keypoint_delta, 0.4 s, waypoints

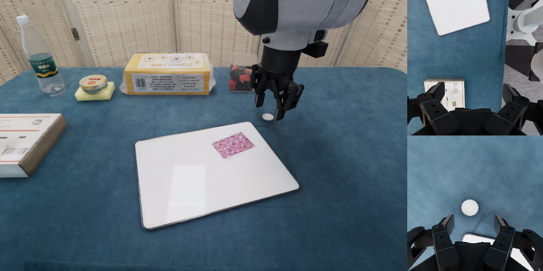R 161 300 454, 1 100 1, 48 0 -88, 60. L -250 41 236, 2 100 -4, -2 -4 -100, 85. Camera 342, 0 65 76, 100 0 0

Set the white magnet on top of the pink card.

R510505509498500504502500496
